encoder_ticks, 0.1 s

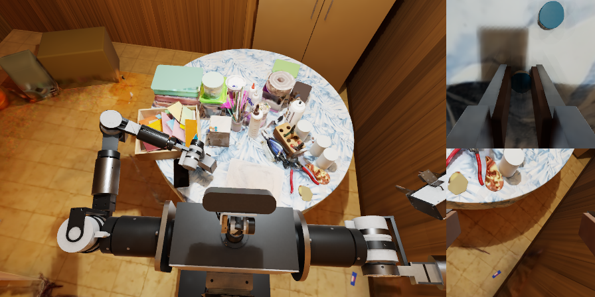R joints 89 23 -9 -116 129 117 20, 182 -540 471, 57 -1 -82, 48 -81 35, 74. L joints -9 84 20 -110 -87 68 -74, 394 137 13, 7 -4 -100, -50 -87 0, 12. Camera -110 37 1150, 49 1 -87, 4 -100 2
3057,2309,1950,728,3512,3376,2279,74,1944,3003,2272,799,1053,2823,1210,12

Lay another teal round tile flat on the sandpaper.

3057,2309,1950,728,3512,3376,2279,74,1939,3003,2267,799,1046,2827,1212,8
